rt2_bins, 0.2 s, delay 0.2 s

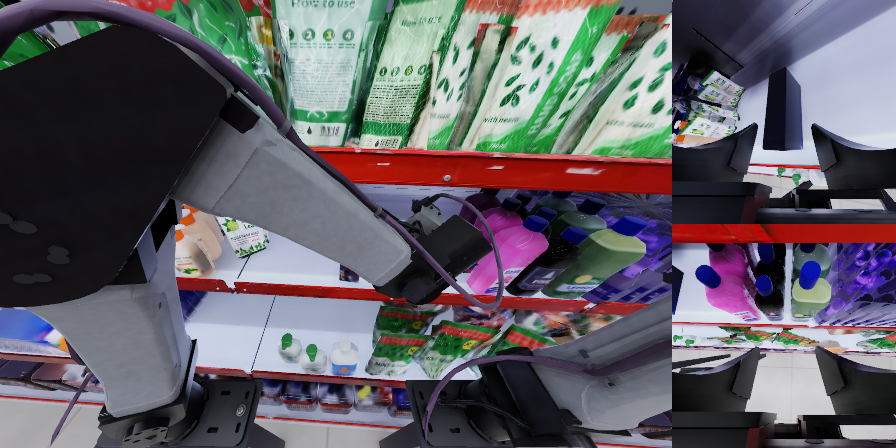R 103 -513 213, 83 0 -56, -1 -100 -1, 87. L 271 -87 111, 96 7 -27, -9 -83 -55, 87. Camera -55 4 417, 79 -1 -61, 0 -100 1

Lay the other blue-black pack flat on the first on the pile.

0 128 128 128 128 128 128 0 128 130 127 115 124 126 1
